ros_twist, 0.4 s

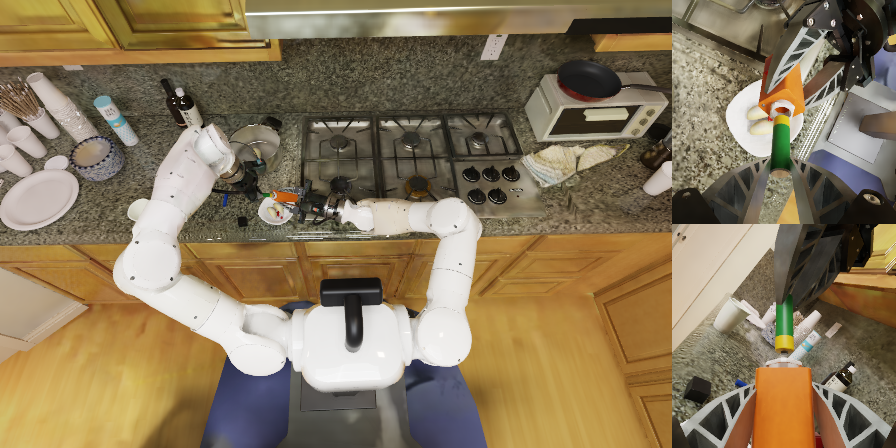R 487 214 143, 25 97 4, 71 -21 67, 34. L 458 272 196, 17 -23 -96, -89 -45 -5, 14. Camera -160 18 1092, 49 1 -87, 0 -100 -2

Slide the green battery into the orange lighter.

right_twist: {linear: {x: 0.000, y: 0.000, z: 0.000}, angular: {x: 0.00, y: 0.00, z: 0.00}}
right_gripper: {position: 0.020}
left_twist: {linear: {x: 0.008, y: -0.011, z: -0.010}, angular: {x: 0.00, y: 0.00, z: 0.00}}
left_gripper: {position: 0.000}
